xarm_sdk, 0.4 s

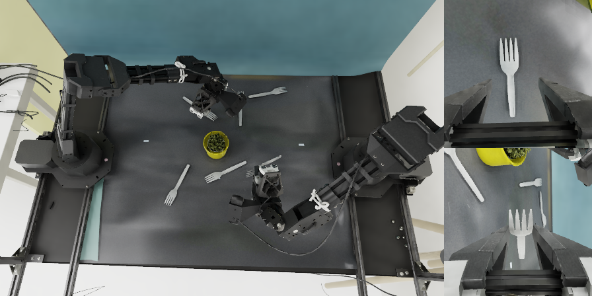R -69 -100 155, 80 27 -54, 57 -6 82, 24. L 189 56 63, 1 11 -99, -84 55 5, 51. Camera -307 -13 951, 36 1 -93, 3 -100 0
right.set_servo_cartesian([-68.7, -99.8, 155.1, 123.3, -11.7, 101.2])
right.set_gripper_position(311)
left.set_servo_cartesian([189.0, 55.8, 63.0, 177.0, 5.6, -123.5])
left.set_gripper_position(668)

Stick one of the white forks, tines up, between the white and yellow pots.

right.set_servo_cartesian([-30.1, -35.5, 202.6, 132.1, -51.3, 67.7])
right.set_gripper_position(3)
left.set_servo_cartesian([191.6, 53.9, 70.4, 181.0, 7.0, -122.3])
left.set_gripper_position(683)
